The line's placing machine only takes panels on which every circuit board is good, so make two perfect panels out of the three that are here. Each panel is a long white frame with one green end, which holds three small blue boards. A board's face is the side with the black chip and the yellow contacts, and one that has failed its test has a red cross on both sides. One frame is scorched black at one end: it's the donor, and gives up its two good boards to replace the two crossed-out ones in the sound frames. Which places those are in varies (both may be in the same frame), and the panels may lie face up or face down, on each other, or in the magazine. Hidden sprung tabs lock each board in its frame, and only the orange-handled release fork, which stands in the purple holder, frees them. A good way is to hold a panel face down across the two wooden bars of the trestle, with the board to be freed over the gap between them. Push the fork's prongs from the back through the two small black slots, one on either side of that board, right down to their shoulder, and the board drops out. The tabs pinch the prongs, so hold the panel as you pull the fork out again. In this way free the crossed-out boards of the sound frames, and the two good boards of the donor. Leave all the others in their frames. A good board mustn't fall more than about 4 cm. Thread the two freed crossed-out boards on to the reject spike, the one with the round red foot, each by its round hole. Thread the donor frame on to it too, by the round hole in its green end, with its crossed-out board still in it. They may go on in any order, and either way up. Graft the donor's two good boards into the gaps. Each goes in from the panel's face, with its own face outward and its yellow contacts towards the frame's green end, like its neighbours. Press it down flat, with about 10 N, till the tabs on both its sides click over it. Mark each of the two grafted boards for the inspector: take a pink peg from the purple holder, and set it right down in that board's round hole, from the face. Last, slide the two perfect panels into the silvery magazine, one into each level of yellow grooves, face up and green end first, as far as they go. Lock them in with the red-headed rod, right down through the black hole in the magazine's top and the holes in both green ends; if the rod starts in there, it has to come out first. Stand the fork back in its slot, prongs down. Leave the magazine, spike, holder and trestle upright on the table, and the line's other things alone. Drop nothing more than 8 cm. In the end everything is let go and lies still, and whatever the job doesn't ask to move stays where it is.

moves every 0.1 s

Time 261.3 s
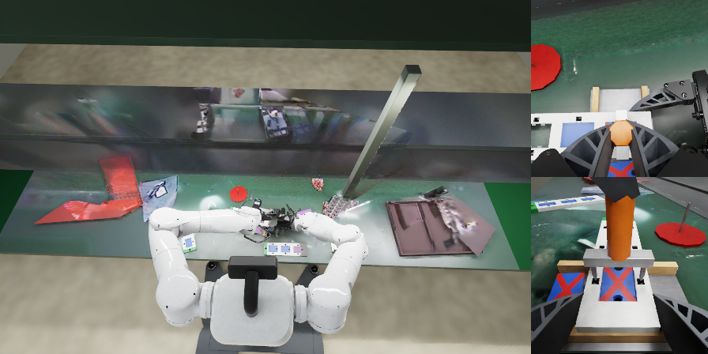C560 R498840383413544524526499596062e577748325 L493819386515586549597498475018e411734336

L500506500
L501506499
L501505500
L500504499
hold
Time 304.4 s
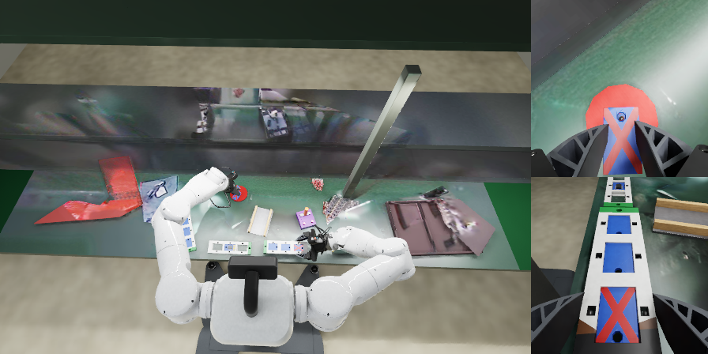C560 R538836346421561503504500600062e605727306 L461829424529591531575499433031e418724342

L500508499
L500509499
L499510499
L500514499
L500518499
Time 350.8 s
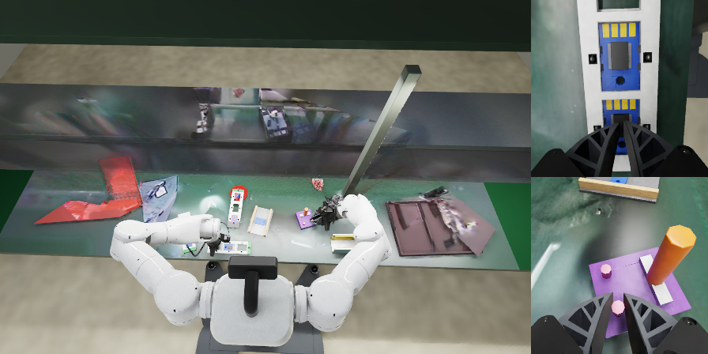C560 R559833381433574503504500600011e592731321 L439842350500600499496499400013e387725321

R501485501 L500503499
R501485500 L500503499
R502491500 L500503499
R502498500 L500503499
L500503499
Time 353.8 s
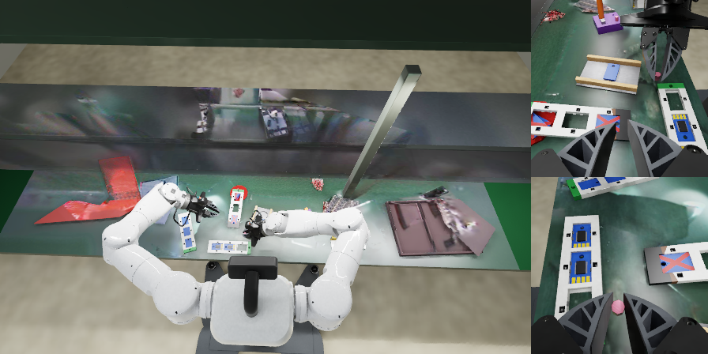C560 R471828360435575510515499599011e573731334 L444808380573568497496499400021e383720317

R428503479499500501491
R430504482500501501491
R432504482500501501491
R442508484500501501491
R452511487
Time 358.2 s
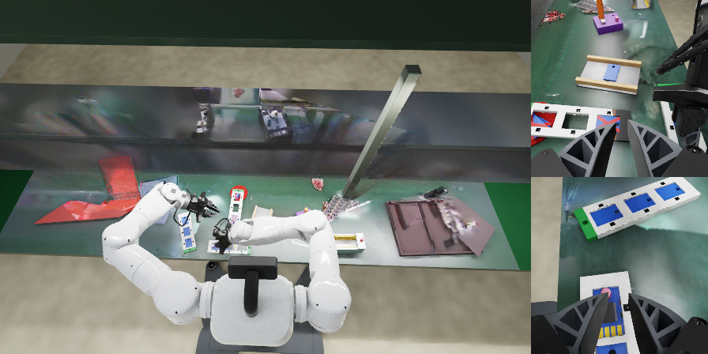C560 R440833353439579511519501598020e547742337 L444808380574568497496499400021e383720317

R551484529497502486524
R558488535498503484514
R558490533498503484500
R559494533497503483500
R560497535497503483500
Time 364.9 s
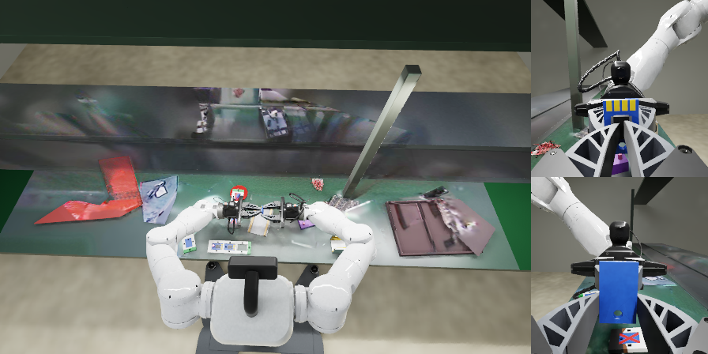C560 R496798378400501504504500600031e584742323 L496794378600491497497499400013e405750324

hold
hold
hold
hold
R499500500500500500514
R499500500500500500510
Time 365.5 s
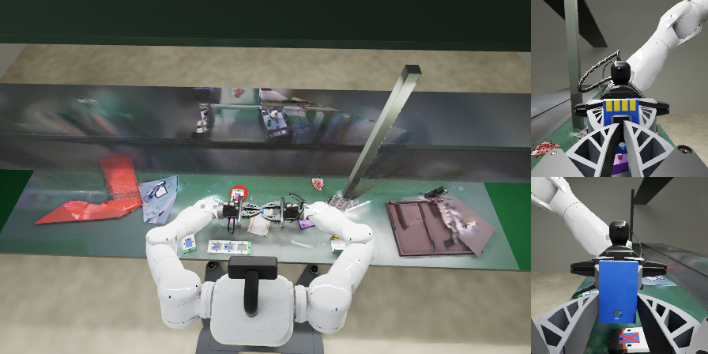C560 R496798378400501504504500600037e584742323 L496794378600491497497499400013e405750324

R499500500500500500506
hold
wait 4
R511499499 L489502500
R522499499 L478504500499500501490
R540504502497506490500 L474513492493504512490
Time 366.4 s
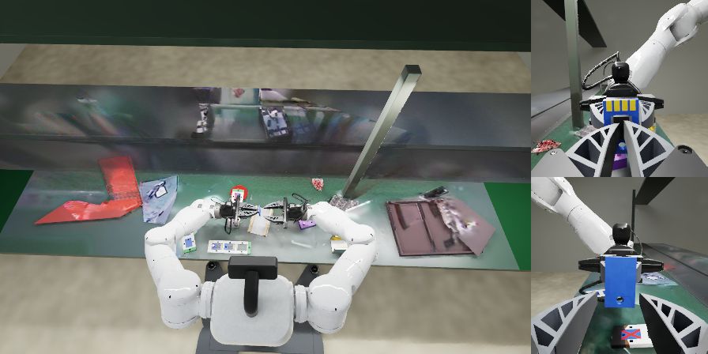C560 R501799377400504505505501600040e587740321 L491796377600494495495496400013e403748324

R550510503493511481500 L476520484488507522490
R556513502490515472484 L479521479488510530490
R552518500489517467484 L482523476488511534490
R551518499489517467491 L484524475492510537490
R550521498488518467500 L483526474496510538490
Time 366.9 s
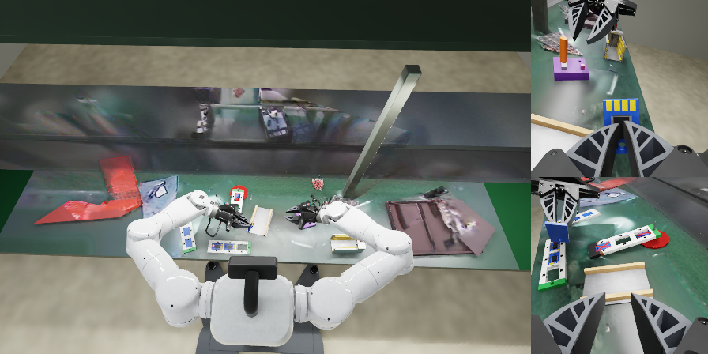C560 R529810378423558525537510592025e604721310 L481811364584549475490469405013e394732326

R548525499489518467500e511484484 L484526475502509538490
R546528499489516468500 L485528476507509538490
R536529500491513475500 L486527476511509536490
R526529501493510481500 L488528476513510535490
R514526498496505489500 L492529479512509529490
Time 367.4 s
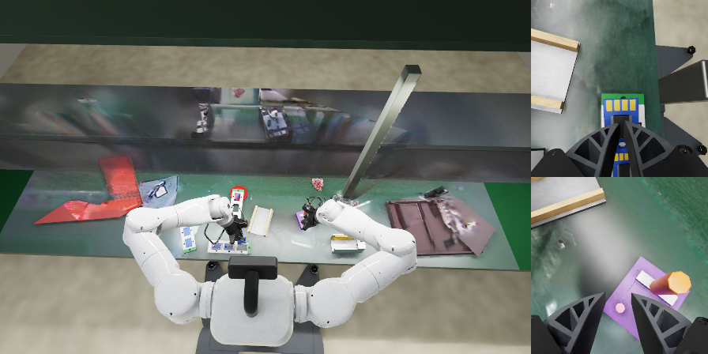C560 R548825378465590527562501579025e604717309 L472828353529593480496480402013e397721331

R504520499499501497500 L496529482510508523490
R501511499 L498525488505504512490
R502504500 L503520491500503503490
L499512498e508501505
L500505499e505497503
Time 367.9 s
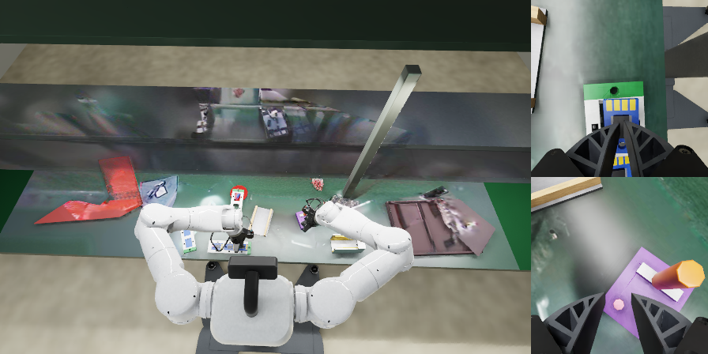C560 R549829377467591526562500578025e603719311 L471837348513598484494485401013e404724336

hold
hold
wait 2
R499504500 L499501501
R499509500 L499503501
R499513500 L499505500
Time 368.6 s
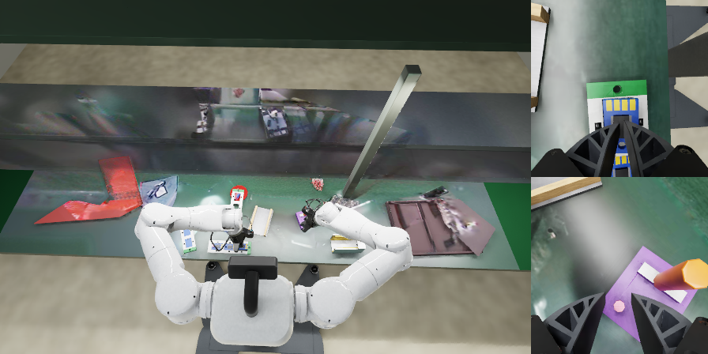C560 R549832378466590526562500578025e602720312 L471838349513598485494486401013e405723336

R500515501 L499506499
R500513500 L499505498
R501510500 L500504499
R501506500 L499503500
R501503500 L498502501
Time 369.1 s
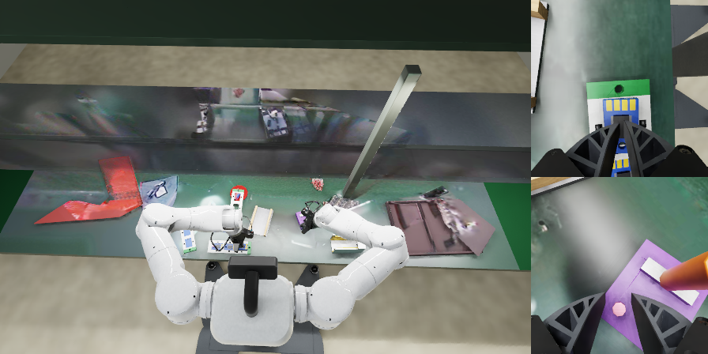C560 R549836378467591526562500578025e601722314 L470839350513598485493486401013e405724336

R500501500500500499475 L498502501504499500490e498496500
R500501500500500499475 L498502500508499500490e494496497
R500500500500500500489 L498501498509499502490
R500500500500500500491 L499502497509498504490
R500500500500500500491 L502502495505499506490
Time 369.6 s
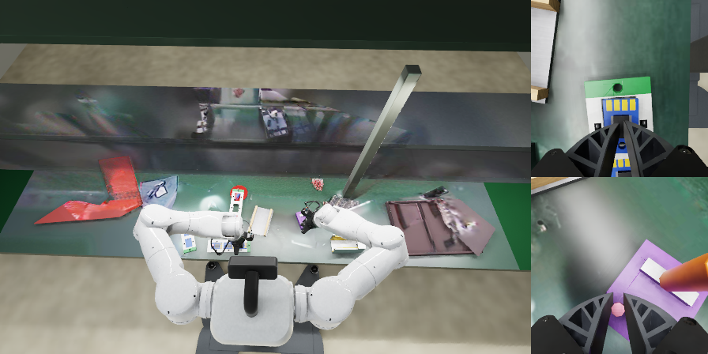C560 R549837378467591526562500578011e601722314 L469840351509600500496500400013e404724336

R501500500500500500491 L502503493500500507490
L503503496499501507490e522495513
L503504497500501506490e524493514
L501503498500502504490
L500503497
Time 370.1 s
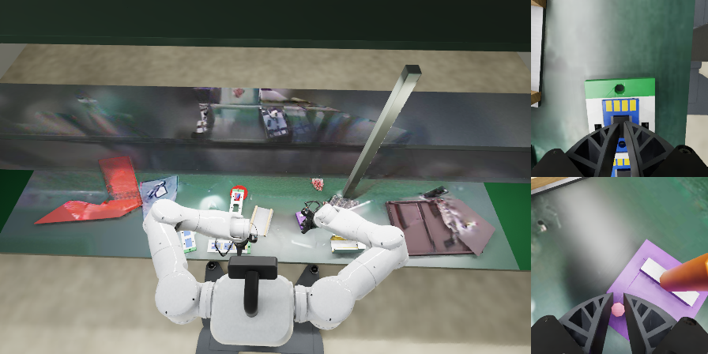C560 R549837378467591526562500578010e601722314 L470841350499600501495501400013e412723340

L500502497
L500501497
L500501498
L500501498
L500501498
L500501497
L500501497
L500501498
L500500498
L500500498
L500501498
R500497500 L500502499
R500494500 L500504500
R499489500 L500505500
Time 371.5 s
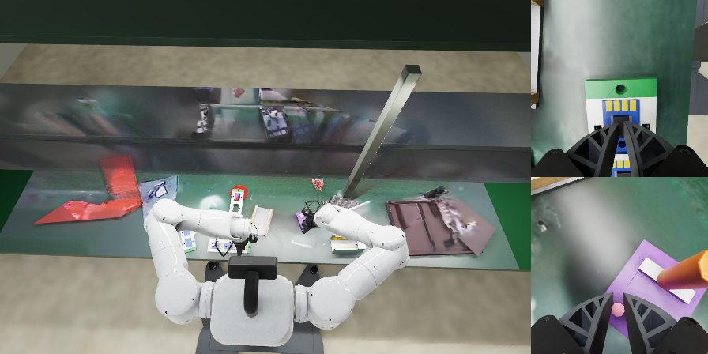C560 R549836378467591526562500578010e601722314 L470842350499600500495500400013e412723340

R498485500 L500505499e509493505
R498484500 L500504499e511490506
R498484500 L499502499
R498490501 L499502499
R498496501 L499502499
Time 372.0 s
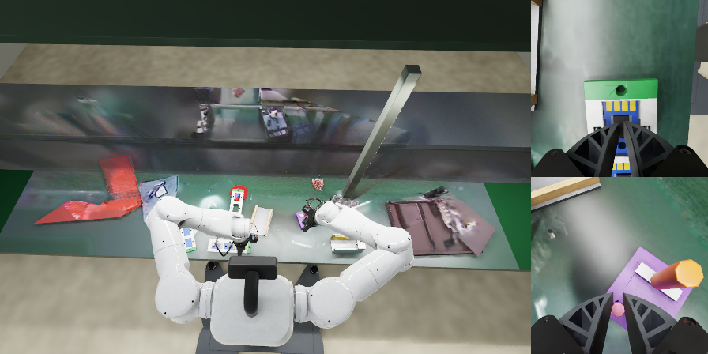C560 R549829378467591526562500578010e603719311 L470842350499600500495500400013e415721342

R498499500 L499502499
R498499500 L499502499
R498499500 L499502499
R498499500 L499502499
L499502499
L499502499
L499502499
L499502499
L499502499
L499502499
L499502499
R488499496 L499502499501500500514
R475498492500501500491 L499502499501500500510
R453496484500502501491 L499490499499500500507
R440495478500502501491 L500477498e502474503
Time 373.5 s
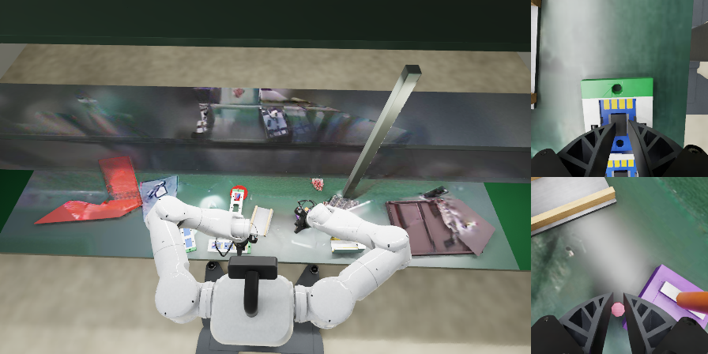C560 R540828375468591528565499576010e602720313 L470842350499600500495499400021e415720341

R431495474499501501491 L487473508500507500500e501460502
R430496475499502500491 L472476517502514500500
R429498475500502501491 L453482522501519501540
R428500474500501501491 L444485525501523500540
R429502474499501501491 L436487529502525501540
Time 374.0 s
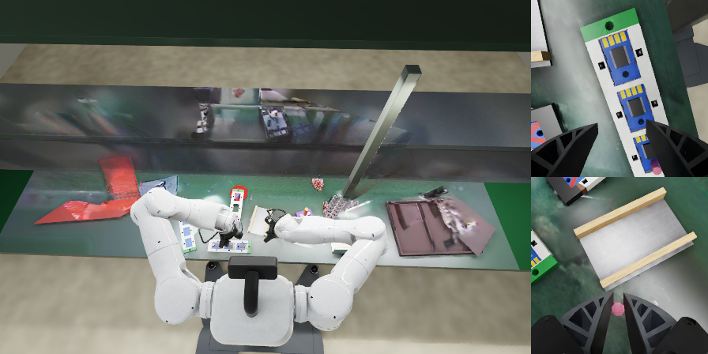C560 R506827364470591529569499572010e590728325 L455832356501600498467499406054e412701340

R428503475500502501491 L435488529501525501525
R430506476 L435491529501525501513
R431509476500502501491 L435494529502525501500
R442513481 L434497527501526501500
R452516483499502501491 L435498527501526501500e495499497
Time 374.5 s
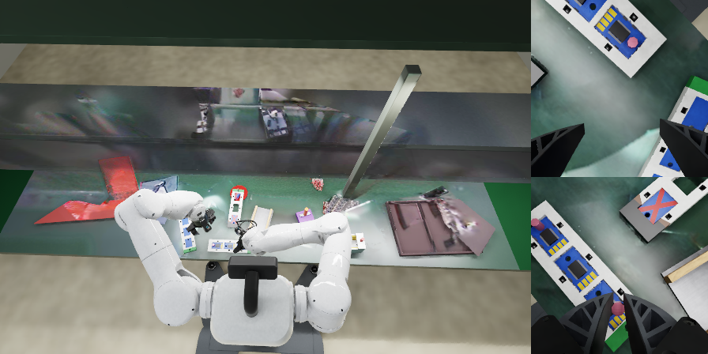C560 R470831352471591531572500569010e563742334 L421829371501600499422500438079e405694335

R474518491 L437501526501524501500e497506500
R488519496 L439503525501524501500
R499513500 L449510519500520500500
R501505499 L458516513500515500500
L477520505500508501500
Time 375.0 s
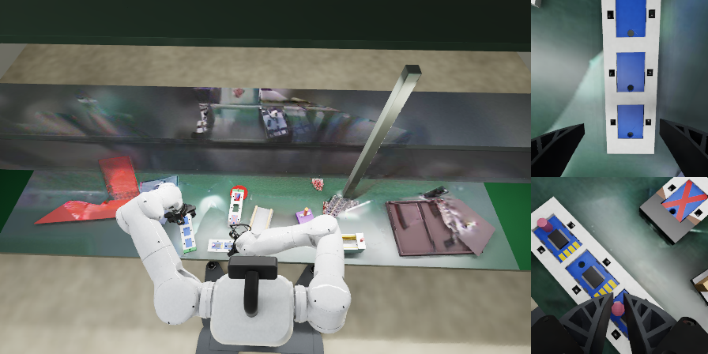C560 R466837350471591530573500568010e556746334 L396832382501600500405501470079e403701335

L490520499
L500513498
L501505499
hold
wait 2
R500503501 L501506500
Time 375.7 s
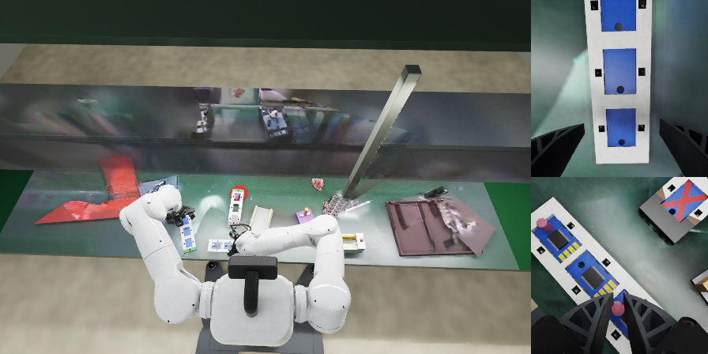C560 R466837350471591531573500568010e556746334 L395836382500600500404500471079e404705336

R500506501500499499491 L501510500
R500507500 L500515499
R500506499 L500518499
R500507499 L500516498
R499507500 L500513498
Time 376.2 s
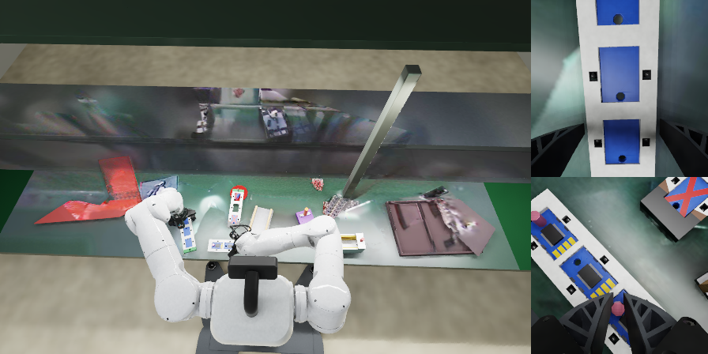C560 R466840351471591530572500569010e555747333 L395843382500600500404500471079e405711337

R499506500 L501508500
R500505500 L501505500
R500503500 L501502500500500499468
L501502500500500499468
L501502499500500500481
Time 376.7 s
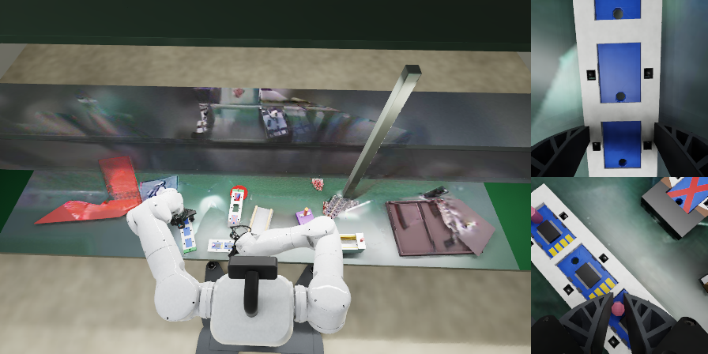C560 R466841351471591530572500569010e555748333 L395844382500600500404500471062e405712337

L501502498500500500487
L501502498500500500487
L501502499500500500487
L501502499
L501502498
L501502498
L501502499
L501502499
L501502498
L501502498
L501502499
L501502498
L501502498
L501502499
L501502499
L501502498
R500500500500500500514 L501490499
R500500500500500500510 L501479501
R500487500500500501507 L512470502506497491490
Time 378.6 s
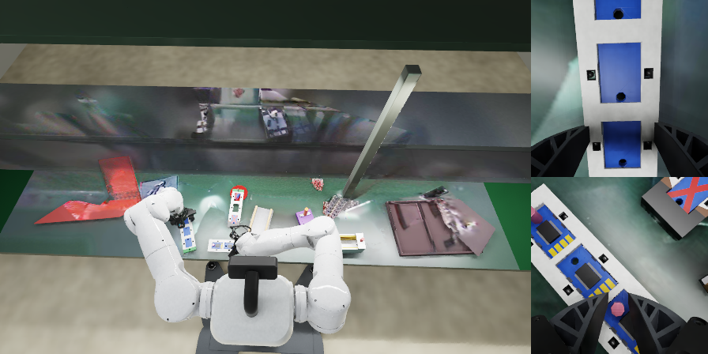C560 R466841350471591530572500569019e557747333 L397839382503600501404503471062e403708335

R500473501499500502500 L526467500512494483490
R506464508490503515540 L539467494516491475490
R513464513482506527540 L550466495520489469490
R525469522478510532540 L553469492521488467490
R525471521476510535527 L553471490521488466490
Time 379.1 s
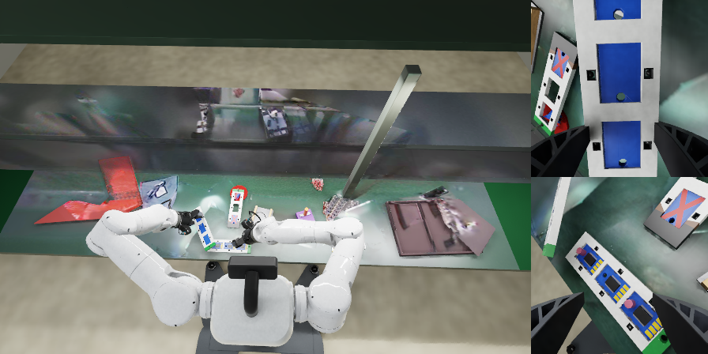C560 R468826352442581511568541560065e575741329 L417825380542585532421551467062e385700319

R527476522475510535515 L553475489520489466490e475523469
R528479522474510535505 L553478489520489466490e486533483
R527482521474510534500 L552485485518489467490
R526485521475509534500 L550491482517489468490
R518488516478508530500 L544497482514491473490
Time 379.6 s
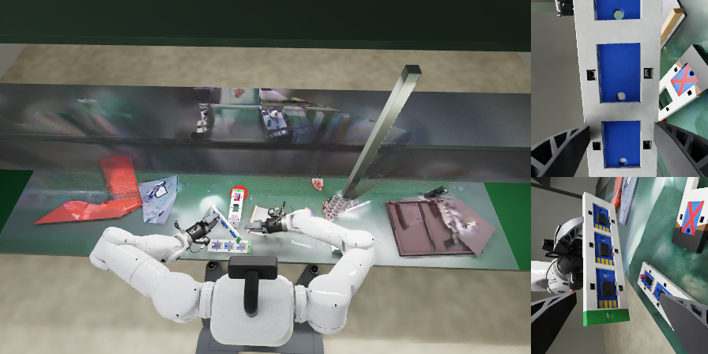C560 R480812361402521497520597514079e584748319 L446810377569523569478597490062e380719313

R511492511481507525500 L540502482511494477490
R497495500489504516500 L528502487507496484490
R488501493495502506500 L520504490504498489490
R490497494498500502500 L508502496502498495490
R496498498 L504503498
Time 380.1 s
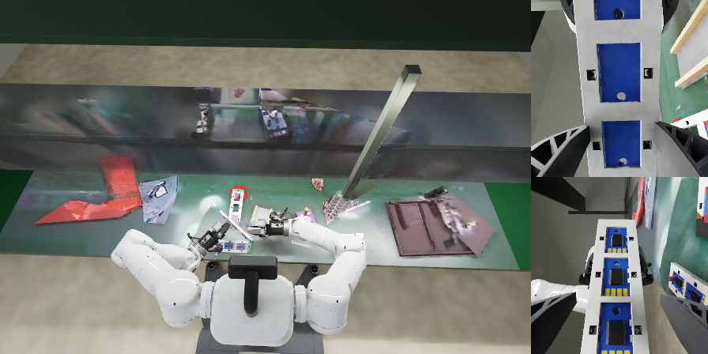C560 R479810361400501500501600499079e579755318 L457810373567500574500600500062e387735317

R500498501
R500498502
R500498502
R500498502
R500498502
R500498501
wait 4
R497500498
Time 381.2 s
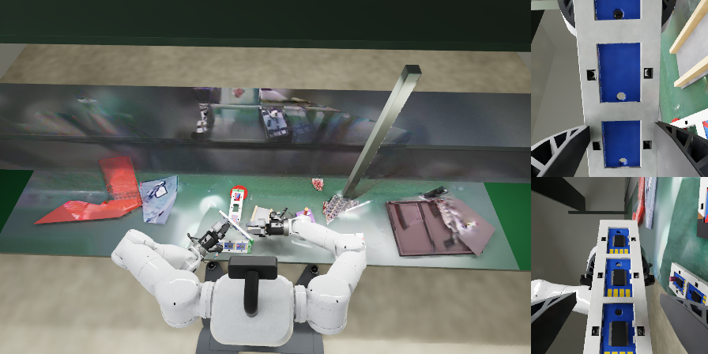C560 R479810361400501500501600499079e579755318 L457810373567500575500600499062e387735316

R494500495
R490500492
R488500490
R489500491
R491500492
